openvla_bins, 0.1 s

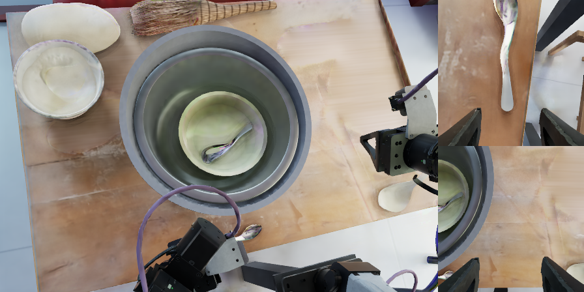R 278 -13 674, -30 -24 92, 95 -16 27, 47. L -26 219 779, 26 7 96, 34 93 -16, 45. Camera 854, 23 -24 -94

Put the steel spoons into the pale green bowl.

128 128 128 128 128 128 135 128 128 128 128 128 128 132
